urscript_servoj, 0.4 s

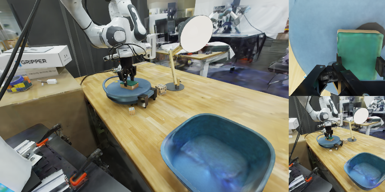R joints 23 33 -16 -111 13 143 89, 611 75 119, -1 -1 -100, 100 -3 -1, 56. Camera 65 -417 423, 72 51 -48, 55 -84 -6
servoj([0.3982, 0.5843, -0.2811, -1.9437, 0.2235, 2.4882, 1.5599])
rq_move(93)

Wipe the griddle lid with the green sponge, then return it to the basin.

servoj([0.2785, 0.5837, -0.2780, -1.9825, 0.2578, 2.5336, 1.4085])
rq_move(139)
